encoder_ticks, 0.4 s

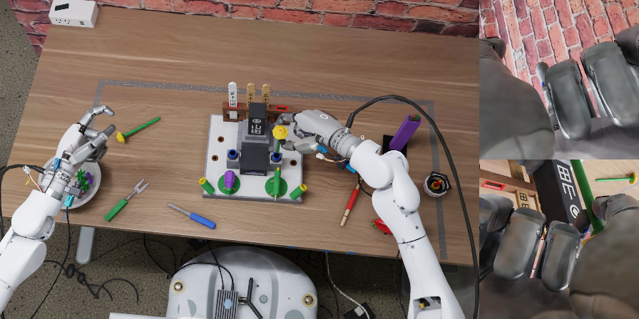R joints -45 -43 -14 -114 -12 -2 41, 530 -55 223, -9 69 -72, -99 -17 -3, 6, tips -19 -155 234, -18 -168 234, -2 -142 143, 18 -144 136, 36 -150 126. L joints 102 66 -17 -108 -66 -27 -9, 482 333 321, 37 -91 17, 89 30 -35, 38, tips -49 140 233, -47 185 233, -14 143 136, 7 145 130, 26 151 122. Camera -9 -10 1352, 38 4 -92, 10 -100 0
1541,1561,1892,756,1912,2022,2518,6,-19,-155,234,-18,-168,234,-2,-142,143,18,-144,136,36,-150,126,3206,2800,1852,820,1294,1742,1944,38,-49,140,233,-47,185,233,-14,143,136,7,145,130,26,151,122

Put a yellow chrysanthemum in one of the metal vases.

1536,1565,1891,767,1918,2024,2517,0,-20,-155,234,-18,-169,235,-2,-142,143,18,-144,136,36,-150,126,3206,2800,1852,820,1294,1742,1944,40,-48,140,232,-47,184,233,-14,143,136,7,145,130,26,152,122
